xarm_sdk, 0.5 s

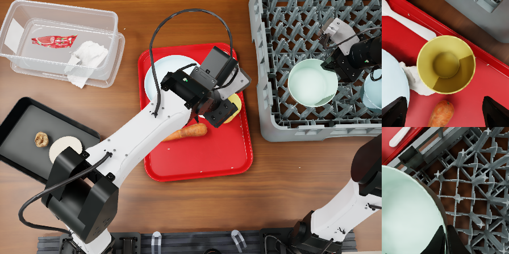R 410 -315 192, 26 34 -90, 75 -66 -3, 4. L 334 -52 152, 26 -35 -90, -80 -60 0, 66. Camera 43 32 891, 30 -2 -95, -3 -100 1
right.set_servo_cartesian([410.4, -315.0, 192.2, -177.9, -25.5, 47.7])
right.set_gripper_position(33)
left.set_servo_cartesian([333.6, -51.5, 151.9, -179.8, -25.8, -53.5])
left.set_gripper_position(603)

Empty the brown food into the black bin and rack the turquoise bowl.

right.set_servo_cartesian([406.5, -313.2, 165.5, -173.2, -22.6, 45.7])
right.set_gripper_position(1)
left.set_servo_cartesian([341.6, -64.2, 128.5, -179.7, -25.9, -53.5])
left.set_gripper_position(850)
